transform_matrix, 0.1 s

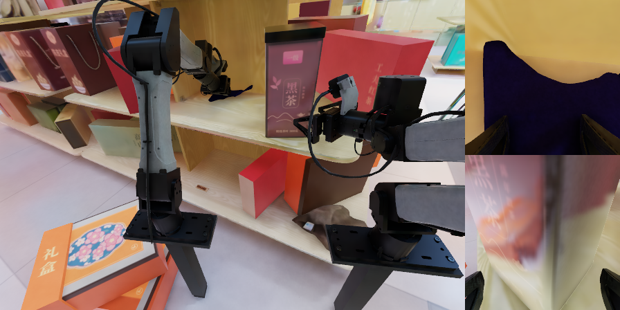R 252 -101 66, 69 71 -16, 72 -70 -1, 98. L 571 208 26, 75 -16 -64, -21 -98 1, 60. Camera -256 -3 319, 78 19 -59, 17 -98 -9
right matrix: 0.116 0.717 0.688 0.252 0.108 -0.698 0.708 -0.101 0.987 -0.008 -0.158 0.066; gripper: 0.098
left matrix: 0.625 -0.207 0.753 0.571 -0.128 -0.978 -0.163 0.208 0.770 0.006 -0.638 0.026; gripper: 0.060

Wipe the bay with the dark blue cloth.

right matrix: 0.115 0.717 0.688 0.252 0.108 -0.697 0.709 -0.101 0.987 -0.008 -0.158 0.066
left matrix: 0.643 -0.276 0.714 0.576 -0.187 -0.961 -0.203 0.239 0.743 -0.003 -0.670 0.008
